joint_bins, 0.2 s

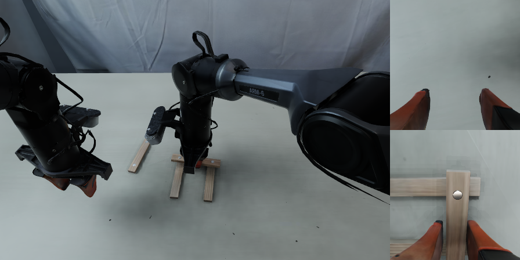R joints 40 132 -106 2 68 -42, 354 1 34, 1 1 -100, 99 -15 0, 17. L joints -10 93 -54 -2 58 -1, 254 216 84, -2 0 -100, -25 -97 0, 44. Camera -12 -2 497, 70 1 -71, 0 -100 -1

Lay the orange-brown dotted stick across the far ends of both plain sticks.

128 132 125 129 128 126 0 128 128 128 128 128 128 113
